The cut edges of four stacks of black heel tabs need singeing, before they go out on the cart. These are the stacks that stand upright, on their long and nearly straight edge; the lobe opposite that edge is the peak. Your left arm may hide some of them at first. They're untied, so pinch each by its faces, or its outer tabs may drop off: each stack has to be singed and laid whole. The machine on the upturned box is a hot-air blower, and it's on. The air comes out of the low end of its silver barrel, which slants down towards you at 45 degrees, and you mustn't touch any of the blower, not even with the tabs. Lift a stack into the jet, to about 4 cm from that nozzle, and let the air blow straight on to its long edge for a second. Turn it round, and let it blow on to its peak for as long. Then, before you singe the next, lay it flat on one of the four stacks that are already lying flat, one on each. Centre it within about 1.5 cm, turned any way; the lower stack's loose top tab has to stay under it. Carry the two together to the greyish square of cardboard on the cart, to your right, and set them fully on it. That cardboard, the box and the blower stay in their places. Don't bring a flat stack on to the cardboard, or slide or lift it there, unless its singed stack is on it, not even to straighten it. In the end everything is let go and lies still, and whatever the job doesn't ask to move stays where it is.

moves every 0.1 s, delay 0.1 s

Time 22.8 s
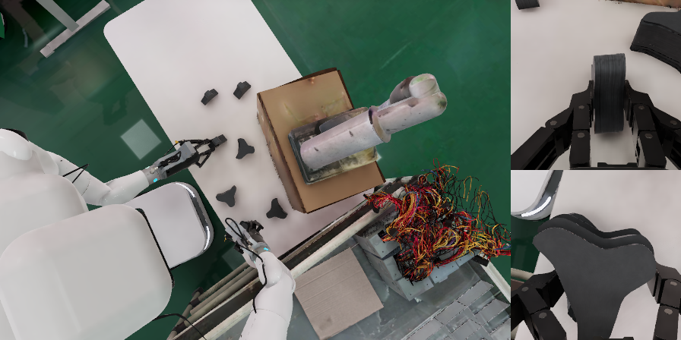C585 R488801212476595520563500578062e499662157 L460798297574546549555500417024e354706260

hold
R500494500 L499497500
R500487501 L499494501
R502469500 L503480499502502500490
R503455499 L506468497504505500490
R515441498500503499490 L518453492512513497490e485492524
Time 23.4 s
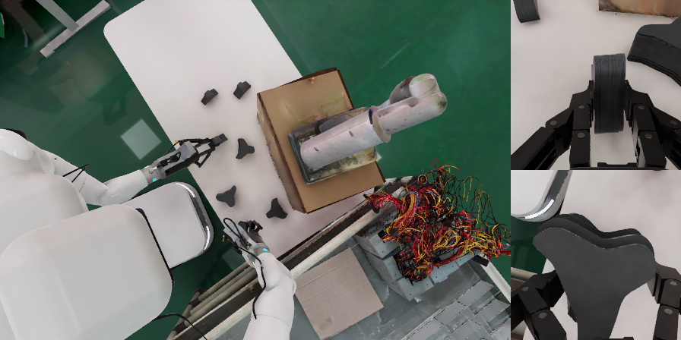C585 R487790213475595520563500578062e501654154 L462789297576544548552503415024e351704264

R525433497500505499490 L527443489520521496490e490493534
R535431495501509499490 L536435487526524494490
R538431495501512500490 L537435485529524493490
R541433490500515500490 L537437481530523491490
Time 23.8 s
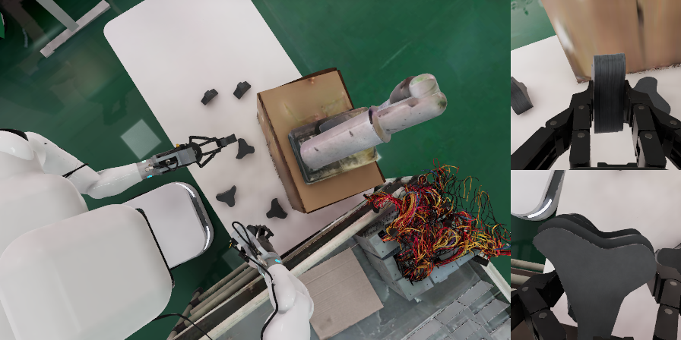C585 R499763210478595522571500570062e502637147 L475765291591524532524532408024e348701276

R542434489500517500490e493471478 L536436481531523490490
R543436483501519499490e490475476 L535436479533522489490
R543438479501521499490 L534435480534521487490
R545446469501525500490 L532436477535520485490
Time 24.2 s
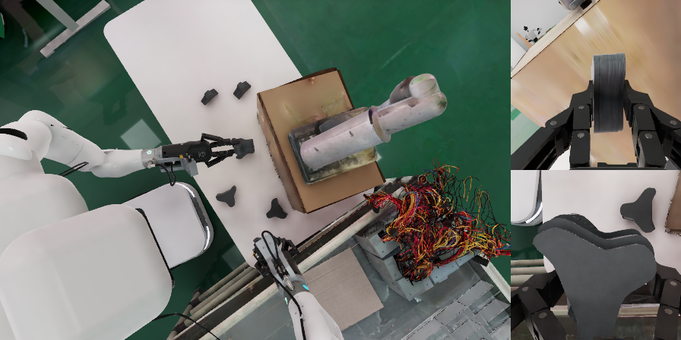C585 R516737203485595527587500549062e499625138 L489739283600500507505570428024e354700290

R548452464501527500490 L530436478536519484490
R549471452501529500490 L529436477537517483490e525491531
R548485446501529500490 L529436477539516482490e527489531
R544507440500528500490 L528440477540514481490
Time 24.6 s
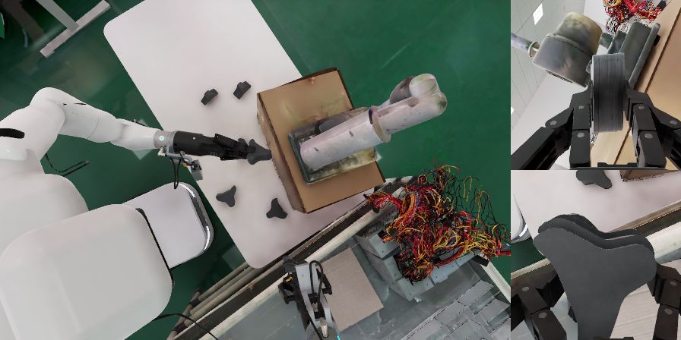C585 R536724185497595531599500510062e495621131 L502713273595480475513595472024e366696304

R542521442500527500490 L527440481540512480490
R529542454500520501490 L525442482539511480490
R518555470500512500490 L524445483539509480490
R506550487501506500490 L520453486534507481490e528484516
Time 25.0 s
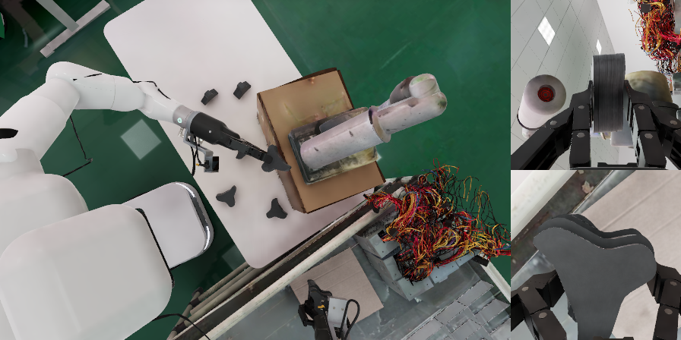C585 R549740167506595531598499482062e494628127 L512689265582477448540589523024e380689316

R502540496 L517461488528505484490e523489509
R501525501 L512476491519502489490
R501515502 L507483495512501493490
R502505504 L503494498506501497490
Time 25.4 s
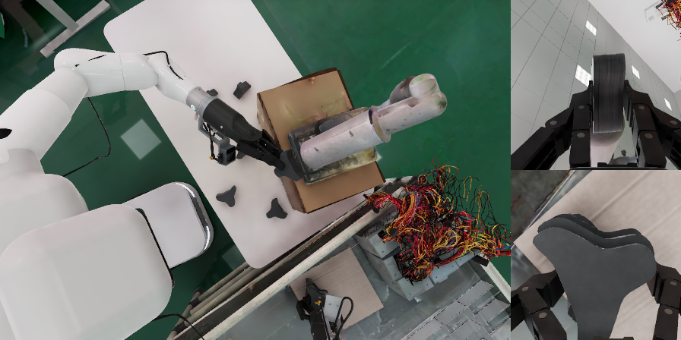C585 R549752165507595531598500480062e494635126 L517677262576480438555571545024e388684321

R501501503 L501497499e502502498
R501498502 L499501499e500504497
R501498502
R501498502
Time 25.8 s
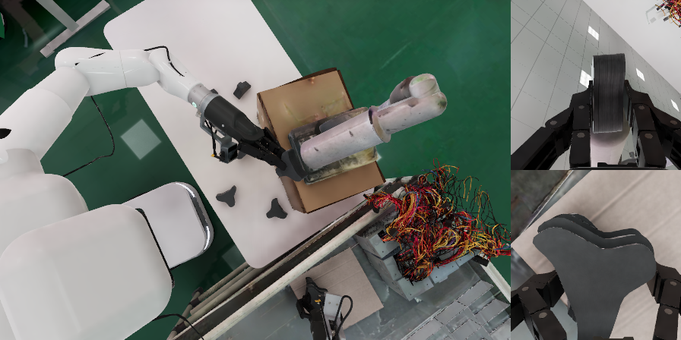C585 R549752165507595531598500480062e494636127 L518676262576481437556569546024e388683321

R501498502
R501499501
hold
hold
hold
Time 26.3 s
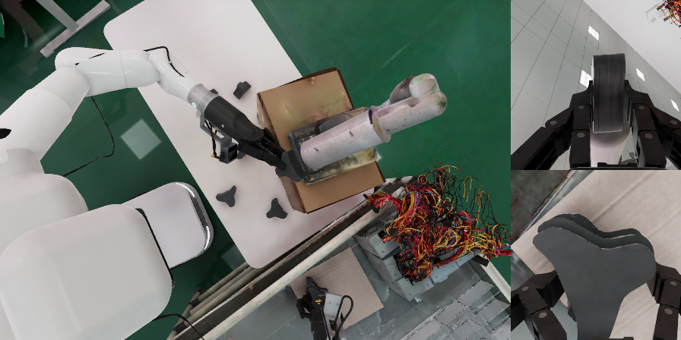C585 R550752166507595531598499480062e494636127 L517677262575481437556569546024e388684321

hold
R500500500500500500516
R500500500499500500516
R500500500499500500514 L501501500497501503490
L502501499495503506490
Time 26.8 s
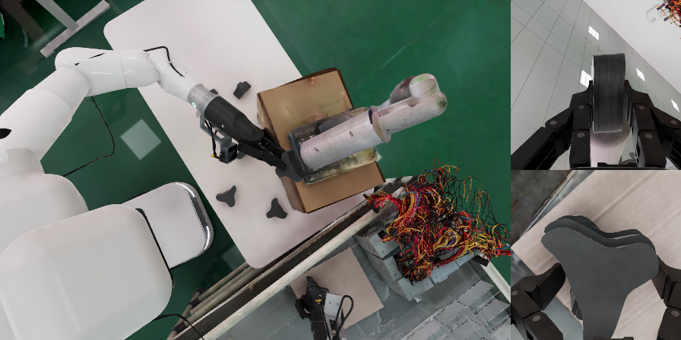C585 R550752166507595531598499480077e494635127 L517677262575481437555571544024e389682322

R499495498 L503501498491507514490
R498489496 L504501498486509520490
R498476491 L506503499483510527490e516480511
R498466486 L506505497480511533490e522477511
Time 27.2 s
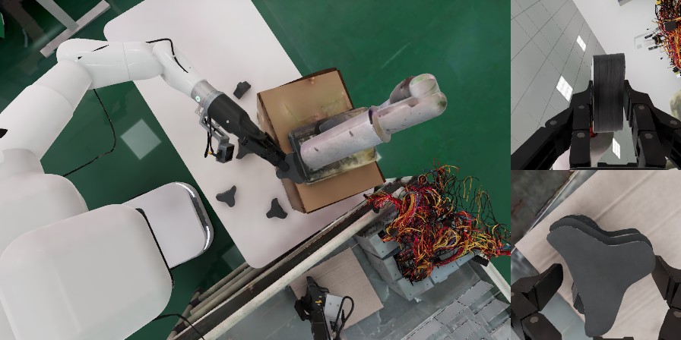C585 R549747165507595531598499480077e493632126 L519678260571489431533592519024e394676325

R489456501503495501500 L505504497480510536490
R479452516505491501500 L504504497480509537490
R471463538508486501500 L503503499482506538490
R465477552509482502500 L503503497483505540490
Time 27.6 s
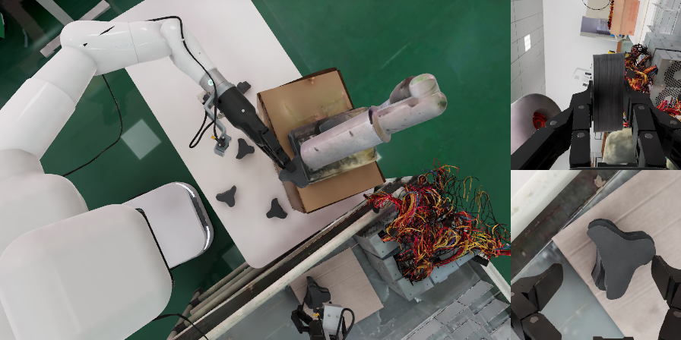C585 R541730171501593538600501493077e492627124 L521680258564504423476596486024e404664329

R460491557509481503500 L501502499484502540490
R459499559508480502500 L501502499485500541490
R457513555507483503500 L499501499487497542490
R457522553506485503500 L499499499488495542490
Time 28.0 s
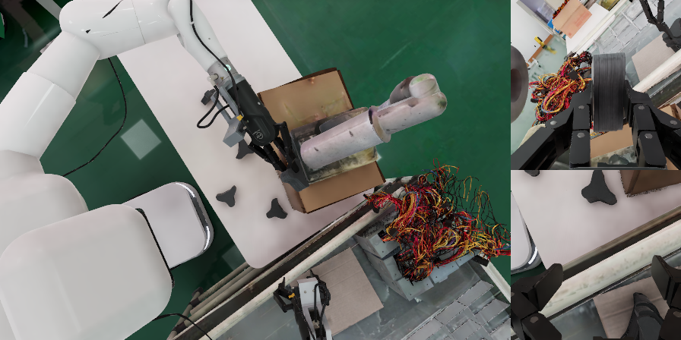C585 R525729195487587547598504520077e493629126 L521681258555523420425556464024e413649331

R457533546504487504500 L498499501490492541490
R458539544504489504500 L498499502491490541490
R458545540503491504500 L497497503493487541490e517462491
R457547537503492503500 L496497503494484541490e519462487
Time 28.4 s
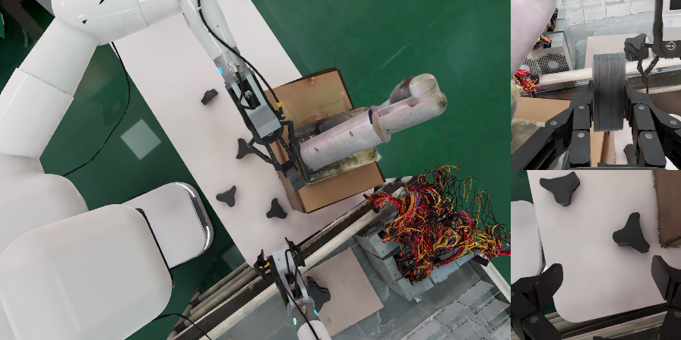C585 R509744212475583549593507536077e496638132 L520681258547542422416495446024e420632328

R458548535504493502500 L495496504495480540490
R458548533504493502500 L495494505497478539490
R463541528503495501500 L495495505499481531490
R467534525503496500500 L495495503500483524490
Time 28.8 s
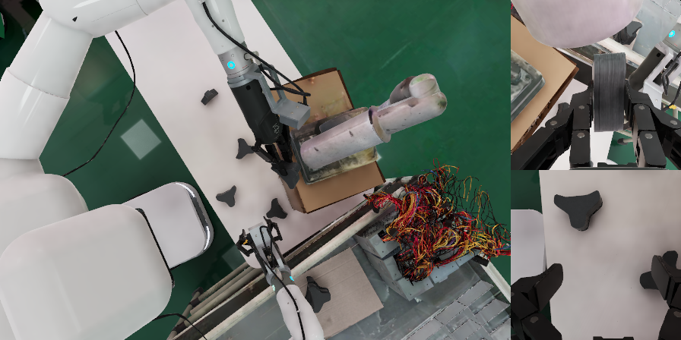C585 R493763225469580551589506544077e497650137 L518680260539562432452450427024e426617323

R478523516502497500500e496522506 L496498504501487517490
R485514509e497516504 L498497503501493509490
R494506505 L500499502501497504490
R497502502
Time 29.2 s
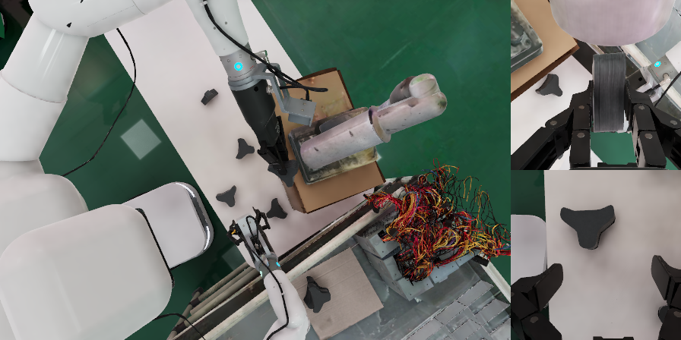C585 R487770229468579552588505547077e497657139 L516680261536569437472444422024e428610318

hold
L501499502
L501499502
hold
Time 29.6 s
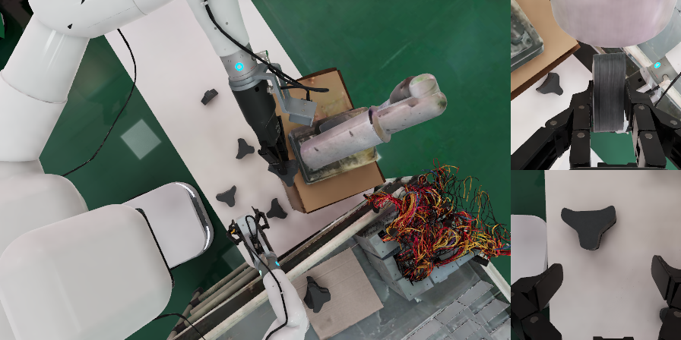C585 R487770230468579552588505547077e497657140 L516679261536569437472444422024e429610318

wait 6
L497506499498500500490
L495511497496501501490
L489526495491501502490
L484536491487502502490
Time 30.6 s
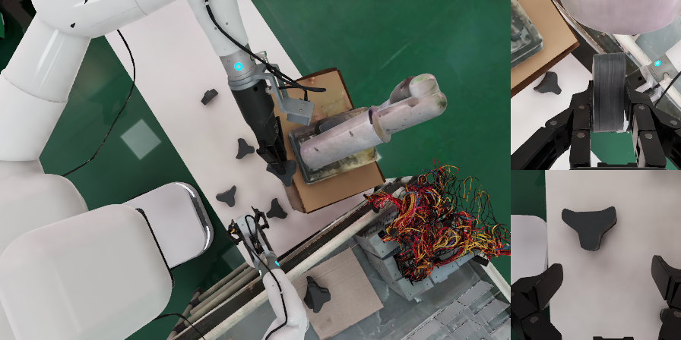C585 R487770230468579552588505547077e497657140 L514684259535565433471440426024e427617321

L477551491483500503490
L475557488480498503490
L472563489481495503490
L472562489482493504490
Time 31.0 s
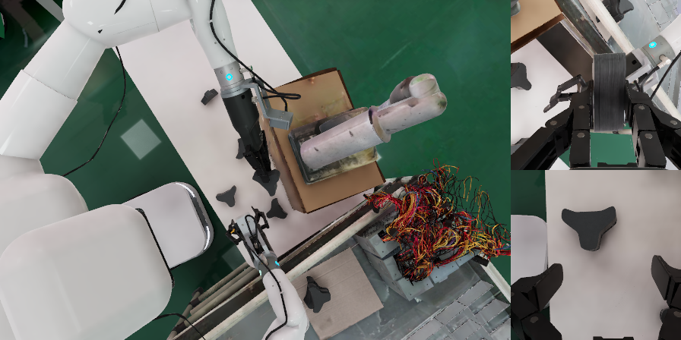C585 R487770230468579552588505547077e497657140 L504707254534548419473423443024e422640327

L473561490483491504490
L474563489485489505490
L475564489487486507490
L476564489488484508490
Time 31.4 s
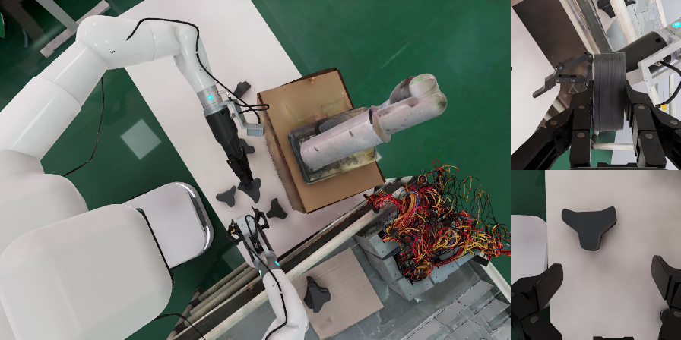C585 R487770230468579552588505547077e497657140 L493733249544532416485411458024e409665327

L475564489490483509490
L474564490491482510490
L473563491492480511490e450542477
L472563490493480512490e450539472
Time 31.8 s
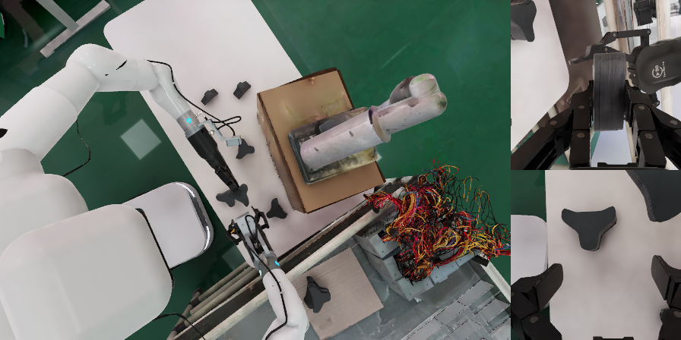C585 R487770230468579552588505547077e497657140 L483759245561529426506405468024e393684320

L474553491495483510490
L479544493496485509490
L487528496497489507490
L491517496498493505490
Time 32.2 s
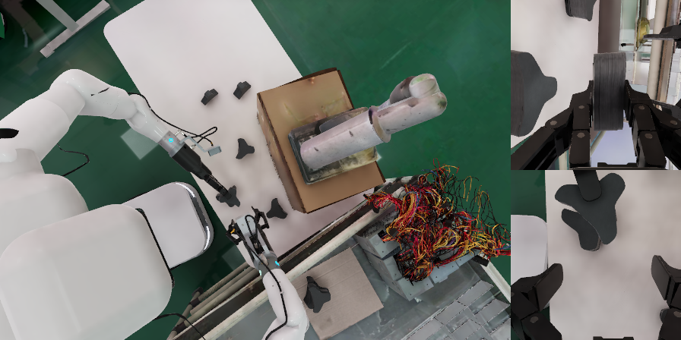C585 R487770230468579552588505547077e497657140 L473778242571534438524406476024e379694311

L498506499499496501490
L498503499
hold
hold
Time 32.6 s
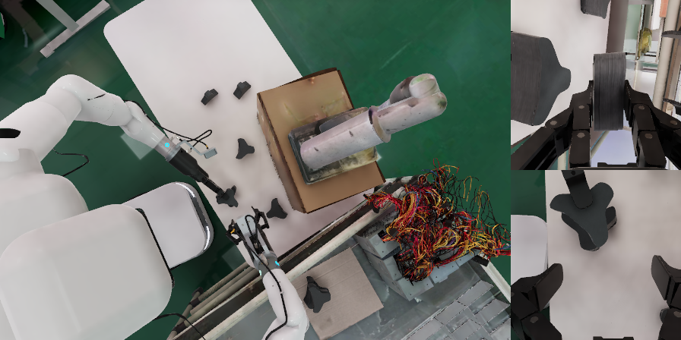C585 R487770230468579552588505547077e497657140 L473780242572534440526406478024e376696309

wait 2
L498504499
L497508499
L496515498
L496520497
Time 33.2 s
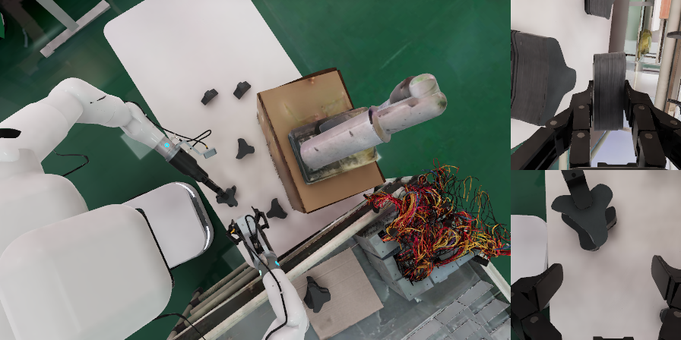C585 R487770230468579552588505547077e497657140 L472783243573534440526406478024e378698305

L496516495
L498509495
L499504497500501501514
L500501498500501501513
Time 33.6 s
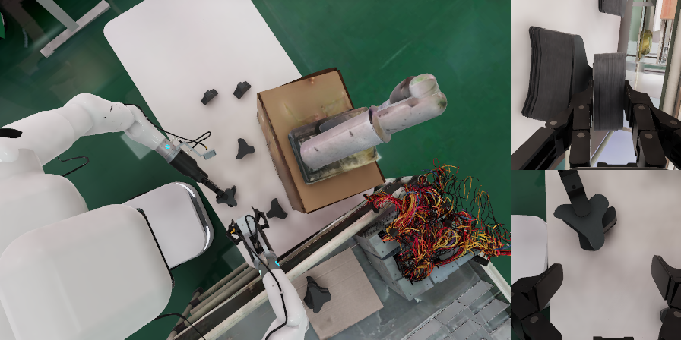C585 R487770230468579552588505547077e497657140 L472788242572534440526406478025e382702299

L499501502500500500511
L499501502
hold
hold
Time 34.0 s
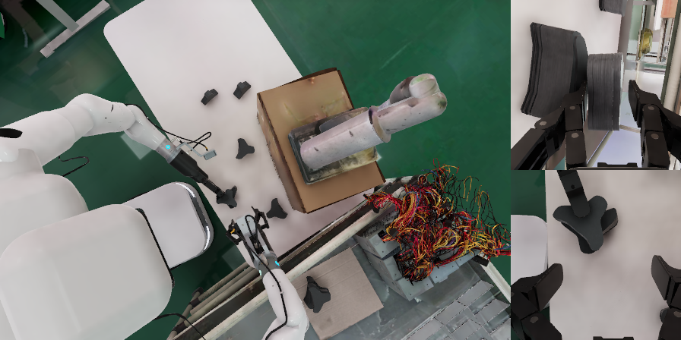C585 R487770230468579552588505547077e497657140 L471788242572534440526406478037e382702299

hold
hold
R497503502501499500507 L499501501503500504500
R493507504501499500507 L499502501506501507500
R485516508501499500512 L496503507508500509500
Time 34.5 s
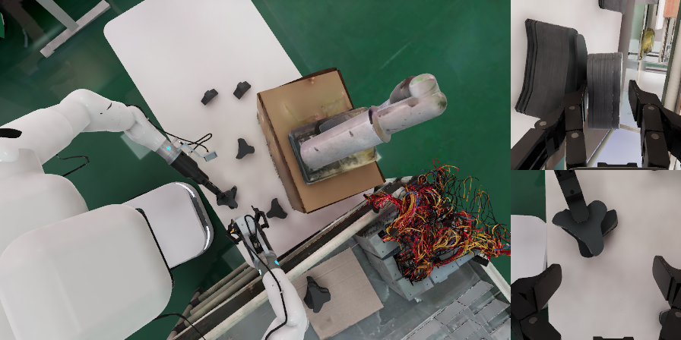C585 R486771231468579552588505547083e496659140 L471787240570538440530408476037e379698304

R479523512502498499508 L496504509508500508500
R475526512503497499511 L494504509507500507500
R475526512503498498507 L494503510507500507500
R482519509 L488501513504500505500
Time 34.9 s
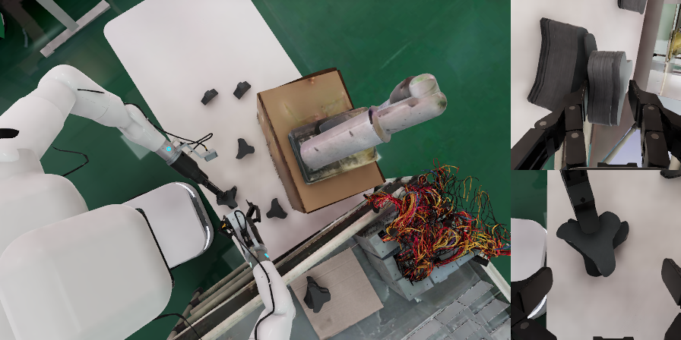C585 R478780236468578555587500550095e494664142 L469788243566551445539414467037e374690315

R486512505 L486498516
R495506502 L485499514499500499500
R496502500 L487499509497500497500
R499501498 L484497515496500493500
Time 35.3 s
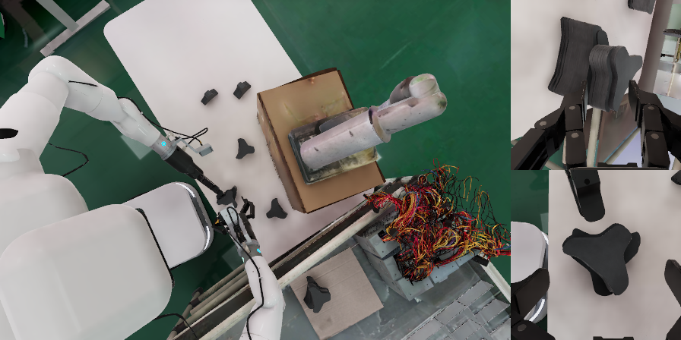C585 R475783238468577555587500550096e493667142 L464788249566551445539414467037e370688316

R499501498 L480493519496499490500
R499501498 L475494535504495486500
R499501498 L476492547511492482500
L479498561522487483500
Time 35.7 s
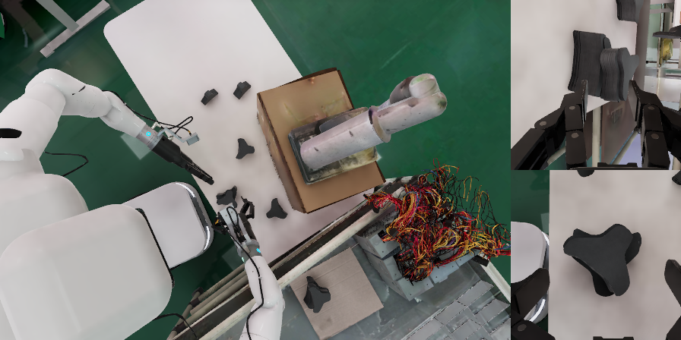C585 R474783238468577555587500550096e493667142 L455786264578539451522410463037e363692308

L487500566531483483500
L488506570534479490507
L490507569535478494507
L487509568533477500508
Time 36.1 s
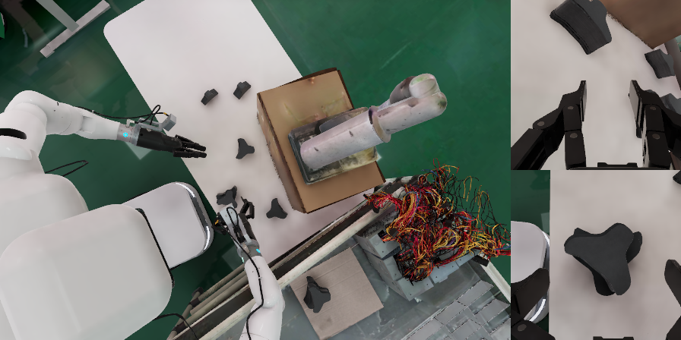C585 R474783238468577555587500550096e493667142 L450786293592538495521437426042e349695293

L487509566531476504505
L484508562527477509506
L482507561525477512500e490508442
L482506552519480512505e498508445
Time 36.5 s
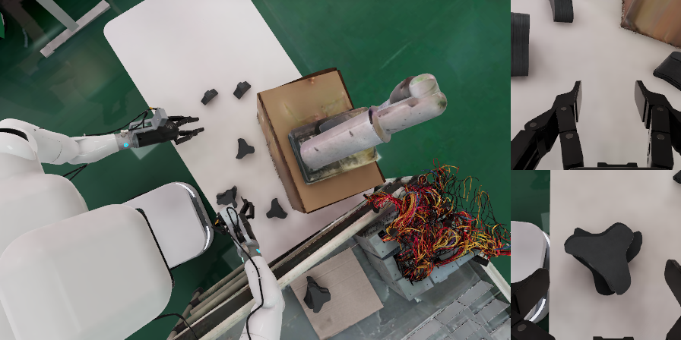C585 R474783238468577555587500550096e493667142 L444789321582539542552480417049e341697275

L484506539514483512500
L489504526508488509500
L493503514503492505500
L496502506501497502500
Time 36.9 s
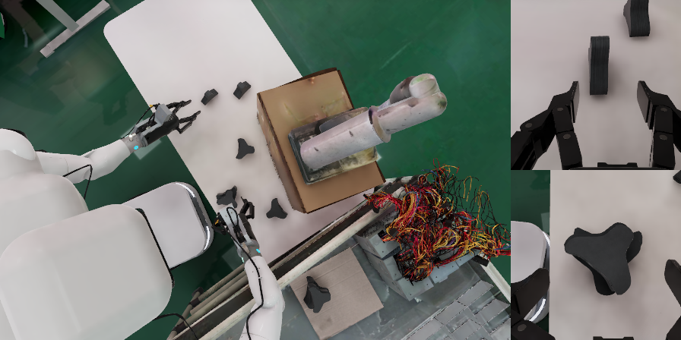C585 R474783238468577555587500550096e493667142 L439790333567542561567500426052e342700260

Le501501503
hold
hold
hold
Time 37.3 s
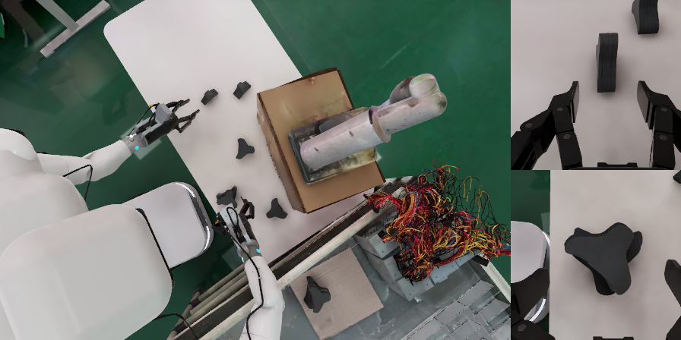C585 R474783238468577555587500550096e493667142 L438790333567542561568500426052e343700259

hold
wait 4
R501508500498499498500 L503503503
R502515499496499497500 L506506506
R497526509496499497500 L515509513
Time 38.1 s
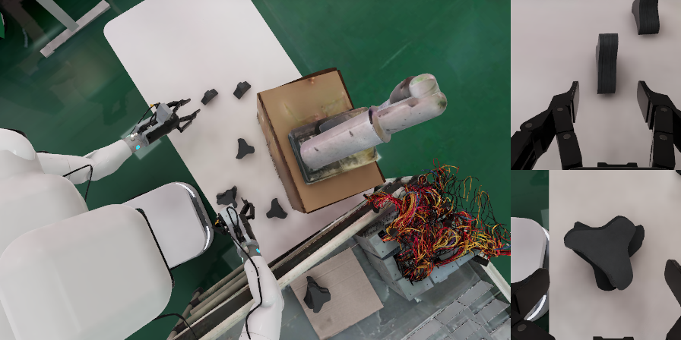C585 R475787236470580552587500550096e493669145 L440792335567542561568500426052e345701261

R494536516496499497500 L522512518
R489534518498499498500 L524511520
R488526519 L522511518
R491519514 L515508513e517506517
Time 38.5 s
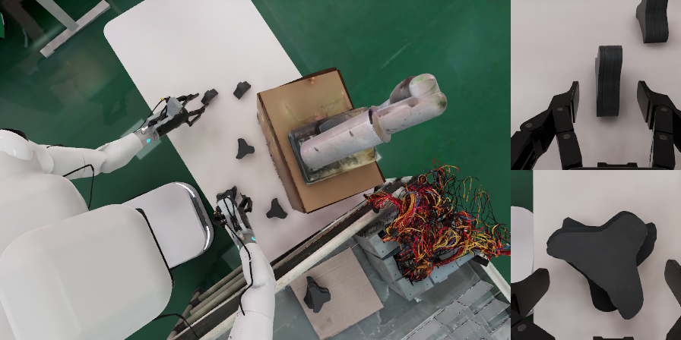C585 R472800242472583549586500550096e492674154 L449796342567542562568500427052e353705266

R493514513 L511505508e512503515
R496506509500500500460 L503503505500500500460
R498501505500500500460 L501500502501500500460
R500499503501499500460 L499500500500500500460
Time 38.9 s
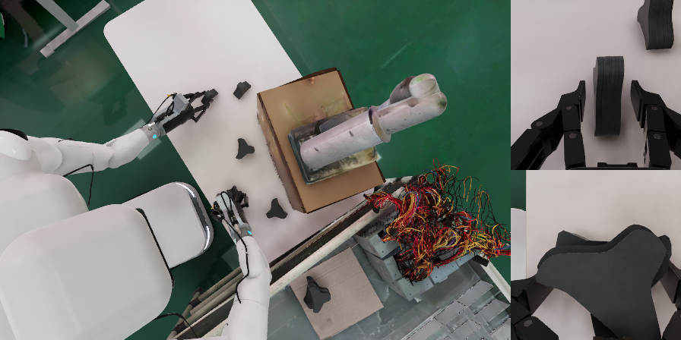C585 R471803245472583549587500550069e490678157 L451797345567542561568500426022e357707270

R499499502501499500460 L501500499500500500478
R499499502500500501460 L501501499500500500480
R499499501500500501460 L500501499500500500481
R501499501500500500461 L501500499500500500481
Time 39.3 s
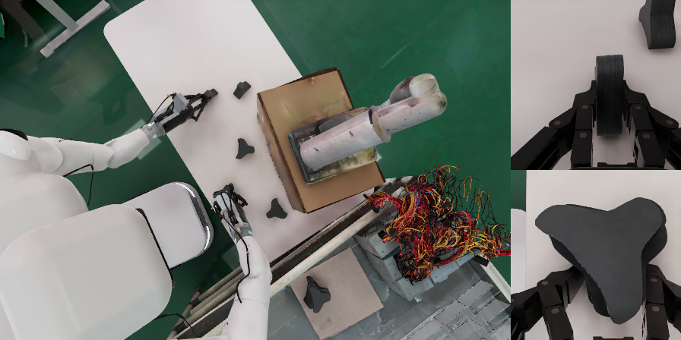C585 R470803245471583549586500551039e490678158 L451797345567542562567500426020e357707270

R501499502500500500461
R501500501500500500461
hold
hold
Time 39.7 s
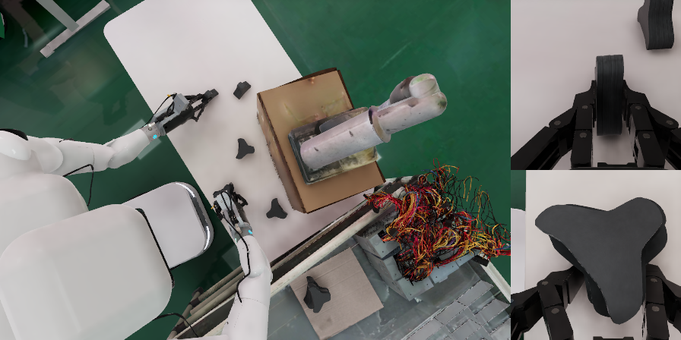C585 R471803245471583549586500551039e490678158 L451797345567541561567500426020e357707270

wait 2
R500500500500500500540
R500500500500500500540
R500500500500500500540
R500500500500500500534
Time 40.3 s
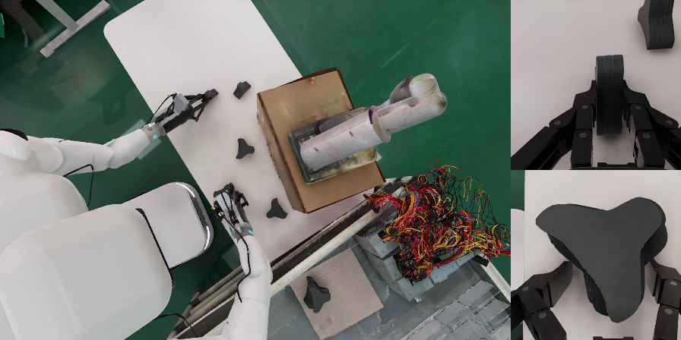C585 R471803245471583549586500551077e490678158 L451797345567542561567500426020e357707270

R501496497501500500519
R503492495501500500510
R507484487502501501500
R511476482503502502500
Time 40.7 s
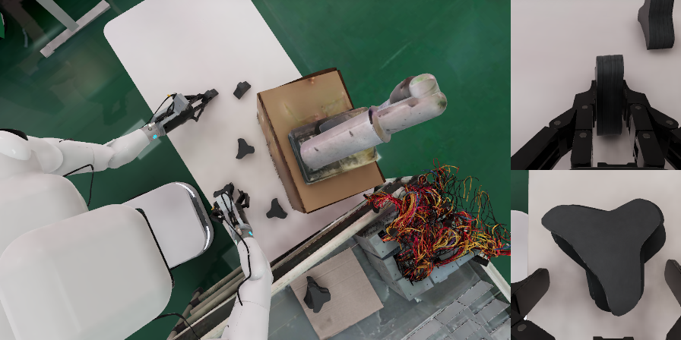C585 R471800244471581551586499551096e491677153 L451797345567542561567501426020e357707270

R514474478503503502500
R514473479504503502500
R511480484503502502500
R508488487
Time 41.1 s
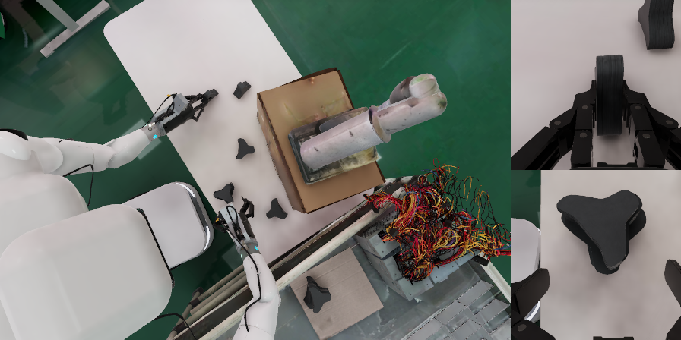C585 R476789237470577556588499548096e491673144 L451797345567542561567501426020e357707270

R503495493
R502498498
hold
hold
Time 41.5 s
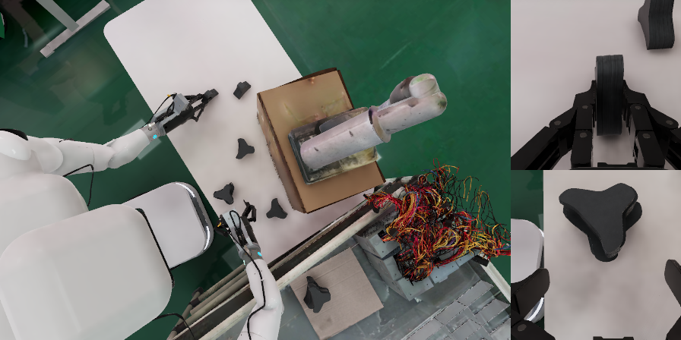C585 R476788235470577556588500548096e491672142 L451797345567542561567501426020e357707270

R497501504
R494502509
R487507519
R483512527500498500500
R482520528
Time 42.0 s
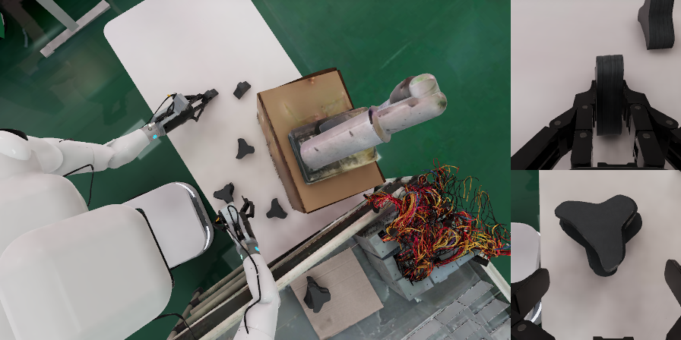C585 R473791242470577556588500548096e490674146 L451797345567542561567501426020e357707270

R484527524
R487524518
R490518515
R493513511
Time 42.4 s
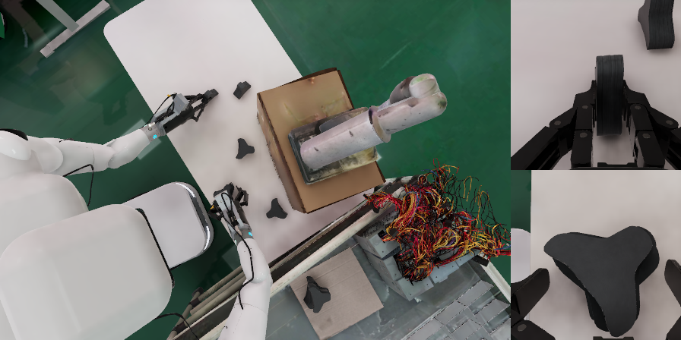C585 R469800250469577555587500549096e488681155 L451797345567542561567501426020e357707270

R492510509
R496505505500500500460
R499502502500500500460
R500501500500500500460
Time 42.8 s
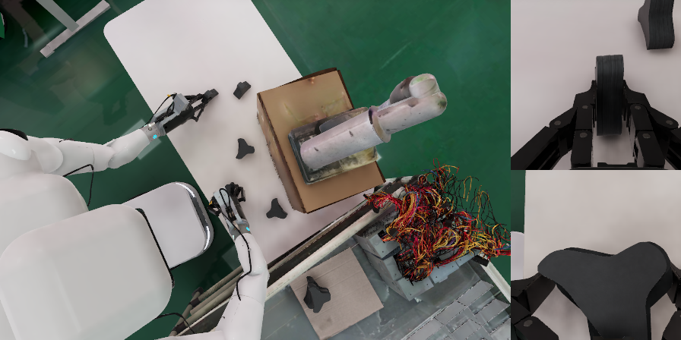C585 R467803252469577555587500549083e486684158 L451797345567542561567501426020e357707270

R500501500500500500460
R500501500500500499460
R500501500500500499460
hold
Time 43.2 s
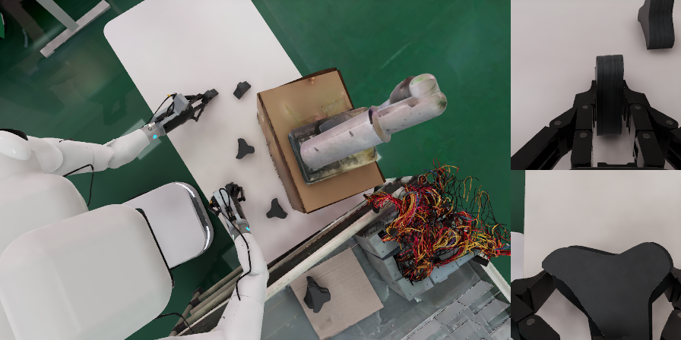C585 R467803252469577556587500549083e486684158 L451797345567542561567501426020e357707270

R501501498
R501501498
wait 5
R500497499 L500498500
R500492499 L499495501
R500479501 L501484499501501500490
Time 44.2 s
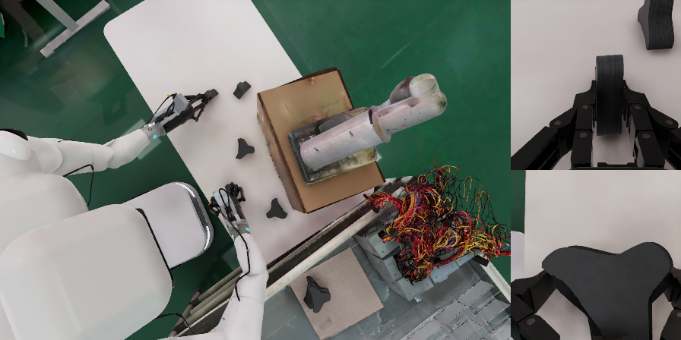C585 R467802251470578555587500549082e488681157 L451796344567542561567500426020e355706269

R500467504 L503475498503503500490
R511451501 L514459490509509500490
R521439496501501499490 L523446483516515501490
R540439488501503499490 L529440477521518500490
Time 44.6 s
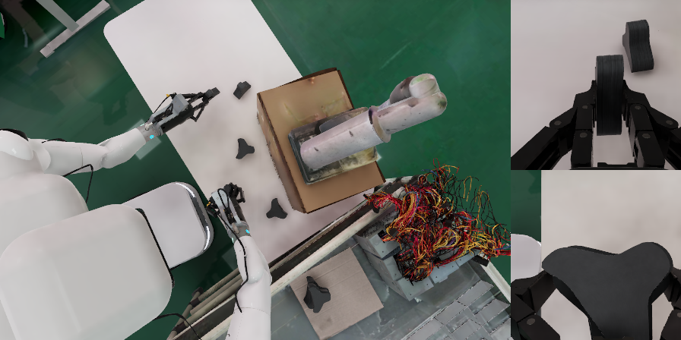C585 R470784251470578556588500548082e494669151 L457781340574535558558511419020e348703270

R549445481501503499490 L530440474523519500490e487490518
R554449475500506500490 L532442471524519499490e492492521
R553450472500508500490 L531442472524519497490
R552452468501510500490e494474465 L532442469525519496490
